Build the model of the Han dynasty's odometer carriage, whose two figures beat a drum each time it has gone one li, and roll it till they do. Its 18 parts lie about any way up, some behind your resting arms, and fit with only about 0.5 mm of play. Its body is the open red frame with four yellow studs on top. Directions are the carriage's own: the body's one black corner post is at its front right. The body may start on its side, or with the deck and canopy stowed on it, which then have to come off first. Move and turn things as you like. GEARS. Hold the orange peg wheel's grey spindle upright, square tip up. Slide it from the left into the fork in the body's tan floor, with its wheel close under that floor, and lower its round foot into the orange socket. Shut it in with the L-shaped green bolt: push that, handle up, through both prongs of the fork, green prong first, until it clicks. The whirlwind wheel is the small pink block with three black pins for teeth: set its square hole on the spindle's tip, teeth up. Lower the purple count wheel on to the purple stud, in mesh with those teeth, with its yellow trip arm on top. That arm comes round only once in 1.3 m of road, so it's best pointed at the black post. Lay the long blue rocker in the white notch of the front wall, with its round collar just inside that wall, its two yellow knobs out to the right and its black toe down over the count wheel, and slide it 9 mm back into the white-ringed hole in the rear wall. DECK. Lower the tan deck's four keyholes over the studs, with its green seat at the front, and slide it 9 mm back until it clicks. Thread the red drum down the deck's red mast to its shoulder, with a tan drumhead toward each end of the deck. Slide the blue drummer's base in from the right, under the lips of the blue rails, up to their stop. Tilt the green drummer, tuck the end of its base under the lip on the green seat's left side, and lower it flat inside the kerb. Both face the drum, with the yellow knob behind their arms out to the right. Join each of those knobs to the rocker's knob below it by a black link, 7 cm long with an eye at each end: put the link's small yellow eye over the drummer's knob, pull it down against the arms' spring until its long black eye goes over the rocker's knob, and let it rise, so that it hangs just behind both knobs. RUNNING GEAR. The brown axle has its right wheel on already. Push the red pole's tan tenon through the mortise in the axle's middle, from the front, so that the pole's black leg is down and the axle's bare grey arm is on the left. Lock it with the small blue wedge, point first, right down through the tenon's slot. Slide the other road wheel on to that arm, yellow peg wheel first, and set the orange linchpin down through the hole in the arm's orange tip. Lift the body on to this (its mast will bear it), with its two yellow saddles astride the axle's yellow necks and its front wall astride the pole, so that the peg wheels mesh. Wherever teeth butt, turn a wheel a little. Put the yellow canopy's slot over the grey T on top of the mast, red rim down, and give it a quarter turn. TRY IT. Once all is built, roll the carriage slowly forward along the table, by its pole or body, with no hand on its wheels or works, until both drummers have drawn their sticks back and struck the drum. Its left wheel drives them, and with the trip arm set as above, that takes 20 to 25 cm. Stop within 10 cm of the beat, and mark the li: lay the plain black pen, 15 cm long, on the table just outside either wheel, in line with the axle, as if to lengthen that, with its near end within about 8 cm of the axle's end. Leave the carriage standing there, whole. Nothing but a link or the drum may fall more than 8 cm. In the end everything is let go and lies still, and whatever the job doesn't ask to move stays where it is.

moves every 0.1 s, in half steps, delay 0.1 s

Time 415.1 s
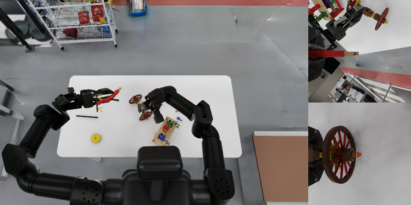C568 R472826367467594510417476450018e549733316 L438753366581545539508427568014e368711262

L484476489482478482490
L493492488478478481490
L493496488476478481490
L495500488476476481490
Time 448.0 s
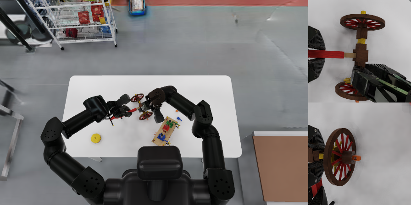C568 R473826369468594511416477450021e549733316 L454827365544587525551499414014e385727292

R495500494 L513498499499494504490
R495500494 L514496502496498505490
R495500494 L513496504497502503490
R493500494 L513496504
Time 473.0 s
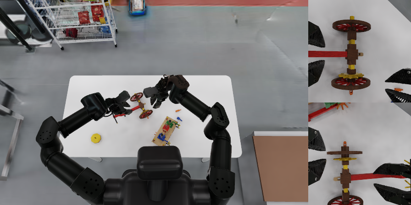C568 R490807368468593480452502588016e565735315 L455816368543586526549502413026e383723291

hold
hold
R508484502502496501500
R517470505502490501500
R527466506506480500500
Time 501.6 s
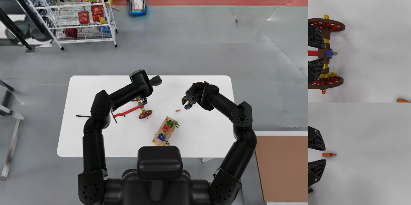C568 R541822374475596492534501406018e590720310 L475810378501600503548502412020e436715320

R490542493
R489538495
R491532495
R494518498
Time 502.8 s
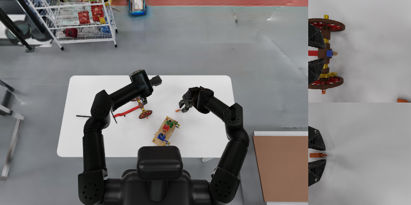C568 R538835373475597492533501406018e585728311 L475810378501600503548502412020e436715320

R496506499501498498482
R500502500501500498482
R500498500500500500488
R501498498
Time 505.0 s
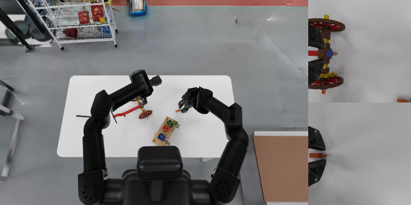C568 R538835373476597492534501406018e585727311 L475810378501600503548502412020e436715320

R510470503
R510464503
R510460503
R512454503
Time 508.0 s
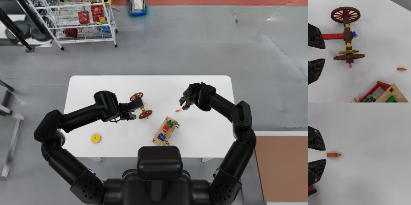C568 R538821373476597492534501406018e590719310 L463798352525593527539516409020e386714296

L495504480504502495500
L497508489503502497500
L499510496
L500514494502502499500
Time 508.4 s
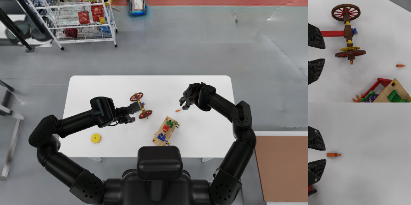C568 R538821373476597492534501406018e590719310 L462799349528591529538517409020e382715291

L501514496
L499512496503500497500
L499506498
L496502499
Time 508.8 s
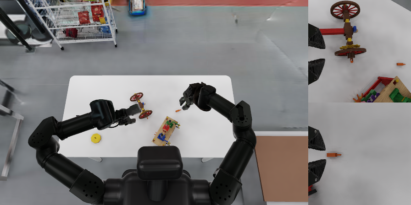C568 R538821373476597492534501406018e590719310 L462801348530590530538518409020e381716290

L499500502
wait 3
R497516497500500500506
R493532496500500500506
R491542493498500499505
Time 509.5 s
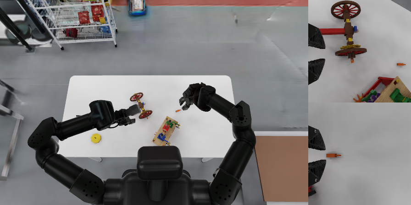C568 R537823373476597492533501406021e589720311 L462801348530590531538518409020e381716289

R493540496
R494534498
R497520497
R498514499
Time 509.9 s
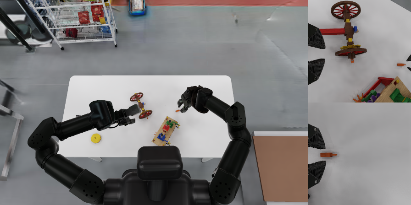C568 R536830372476597492533500406024e586724311 L462801348530590531538519409020e381716289

R498514499
R496516499
R498516499
R500512500
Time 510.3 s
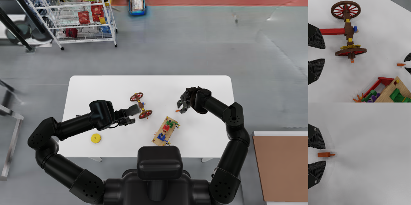C568 R535833372476597492533500406024e585726311 L462801348530590531538519409020e381716289

R500512500
R498512499
R498510499
R500506500500500500476
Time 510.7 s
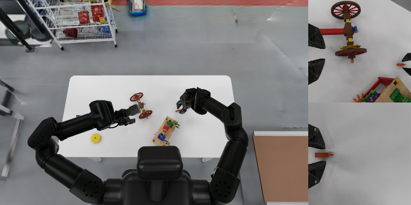C568 R534835372476597492533500406024e584727312 L462801348530590531538519409020e381716289

R502502501502500501476
R500500500502500501483
R502498501500500500492
R502498501500500500492
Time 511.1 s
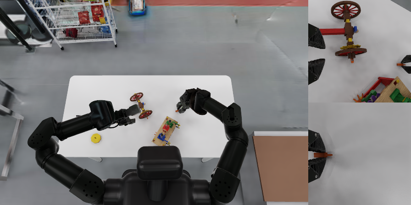C568 R534836372475597492533501406009e584728311 L462801348530590531538519409020e381716289

R502500501500500500492
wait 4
R500494500 L499480496500504500500
R500490500 L498462493498506499500
R499480502 L521450508499516496500
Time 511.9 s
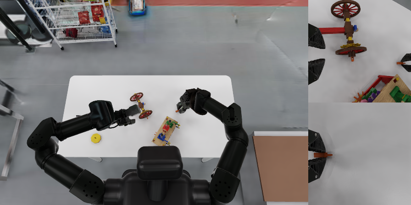C568 R534836371475597492533501406009e584727311 L462800347531590530536518409020e381715289

R499472502 L545450523502524494500
R499478504 L538468521501518496500
R498478501501502502492 L541484522499516496500
R496472501500504506492 L552492529499520496500
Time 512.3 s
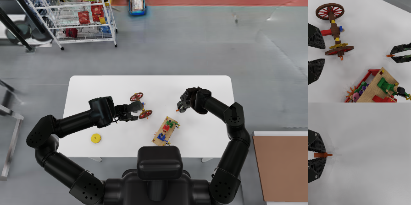C568 R535832371475597492533501406009e586725311 L469792350537589525525517404020e383712292

R495468503500504506492 L561490534499522496500
R495468503503508511492 L558496536499522496500
R492468500503510518492 L560500536499522496500e541516539
R498468501503512518492 L557504533499520496500e541518537
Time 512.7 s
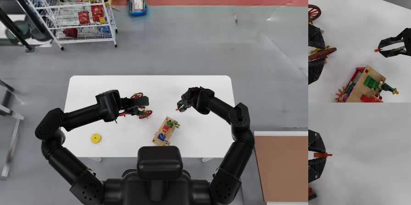C568 R534827371469595494529504404009e591723309 L480791357544588518509516402020e389712299

R491472502503512520492 L563506533499518496500
R490474499502512521492 L562508537499518496500
R492478498502512521492 L560510532497518495500
R492480498502514521492 L555516533499518498500
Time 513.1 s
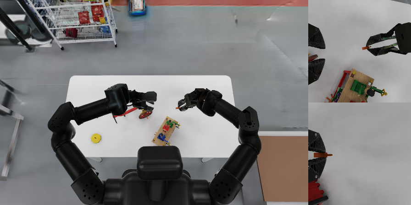C568 R533822371456590499520509402009e598723305 L493792363549586511496515401020e399715307

R492482498502514521492 L559520534499520498500
R492484498502512521492 L558520529499518496500
R490482497504514524492 L554524530499516496500e558532523
R488482497503516526492 L551528525497516497500e561534520
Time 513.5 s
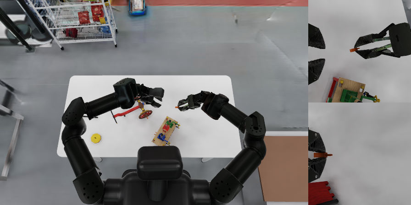C568 R531817371441580507507514401009e604725299 L506796371552585503481516403020e411718313

R493488496501512519492 L539522515497510497500
R490490499500512521492 L528520512
R485484500504516524492 L525522507500502500500
R496494499501512517492 L522518502
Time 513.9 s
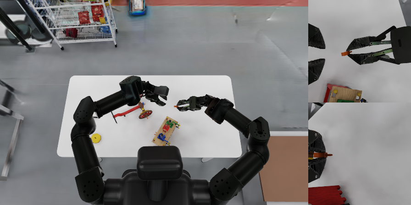C568 R529815371431571514497516401009e607727295 L512800373554584500476515404020e418722315

R490492497501512519492 L508510502
R482488503502516528492
R483496501503516526492
R487502502503514520492
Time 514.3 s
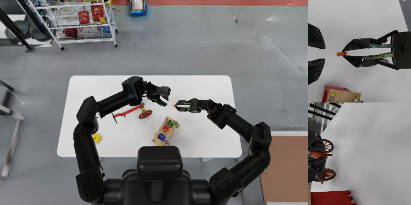C568 R526813371422558524482516403009e610731291 L514801373554584500476515404020e421723316

R487498502502510515492
R491502504500506508492
R491504504501504504492
R484502506501502504492
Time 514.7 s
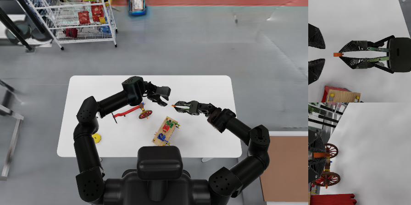C568 R524814372419552528477516404009e610734289 L514801373554584500476515404020e421723316

R484504504500502506492
R491500504
R498500501
R497498503
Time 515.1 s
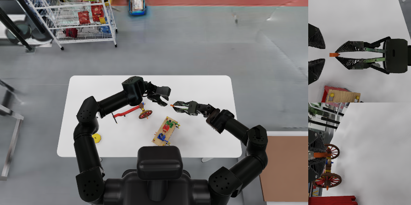C568 R523814372418550529476515404010e609735290 L514801373554584500476515404020e421723316

R497498503
R497496503
hold
hold
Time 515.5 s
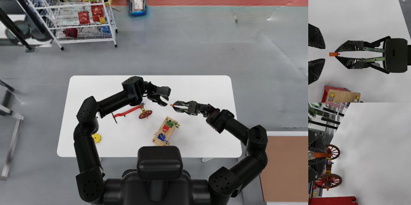C568 R522814372418550529475515404010e609735290 L514801373554584500476515404020e421724316

hold
L509512498
L516524496499500498500
L520530497
L515530500
L515524500
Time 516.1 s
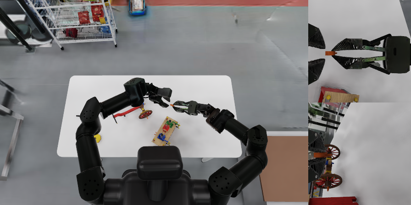C568 R522814372418549529475515404010e608735290 L518806373554584499476514404020e424726316

L508514500
L506510502
L508510502
L510514501
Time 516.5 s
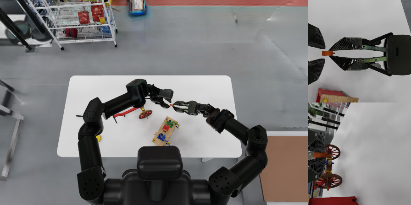C568 R522814372418549529475515404010e608735290 L519809372554584499476514404020e426728316

L508514502
L506512502
L506512502
L506508502500500500480
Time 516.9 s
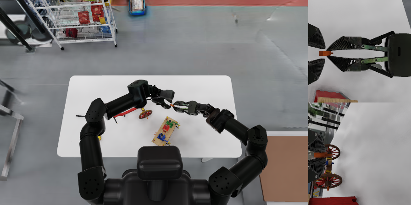C568 R522814372418549529475515404010e608735290 L521811372554584499476514404020e428729316

L502504501500500500480
L499500502500500500487
L499500502500500500492
L500500500500500500492
